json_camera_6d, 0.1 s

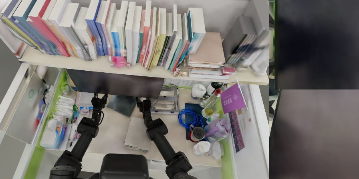R 52 43 1295, -18 -76 62, 98 -15 10, 52. L -238 18 1303, 9 -81 58, 100 9 -2, 52. Camera 1264, 2 -49 -87
{"right": {"position": [0.052, 0.043, 1.295], "rotation": [-0.014, -0.629, -0.777, 0.984, -0.146, 0.100], "gripper": 0.052}, "left": {"position": [-0.238, 0.018, 1.303], "rotation": [0.034, -0.581, -0.813, 0.996, 0.091, -0.023], "gripper": 0.052}}

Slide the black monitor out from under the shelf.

{"right": {"position": [0.052, 0.040, 1.290], "rotation": [-0.007, -0.608, -0.794, 0.984, -0.145, 0.103], "gripper": 0.052}, "left": {"position": [-0.237, 0.012, 1.300], "rotation": [0.028, -0.531, -0.847, 0.996, 0.090, -0.023], "gripper": 0.052}}
